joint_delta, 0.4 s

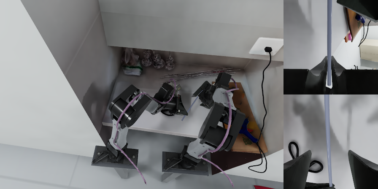R joints -22 88 56 -30 -14 21, 328 -247 85, 51 7 -86, -53 -76 -38, 65. L joints -38 105 44 29 38 -48, 245 -174 69, 15 -89 -42, -28 -45 85, 6. Camera -183 49 896, 54 3 -84, 8 -100 2

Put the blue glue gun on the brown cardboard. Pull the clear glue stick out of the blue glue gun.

R507502488505499506501 L500500500500500500494
